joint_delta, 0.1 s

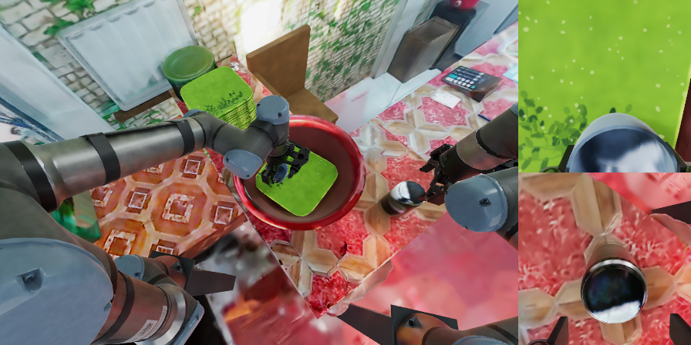R joints -65 -77 -126 -64 94 124, 390 -334 372, 1 9 -100, -99 17 0, 87. L joints -112 -101 -116 -54 90 88, 406 78 291, -1 0 -100, -94 34 0, 76. Camera 72 3 962, 43 18 -88, 20 -97 -10

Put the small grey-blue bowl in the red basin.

R500500500500500500501 L500480485537500500460
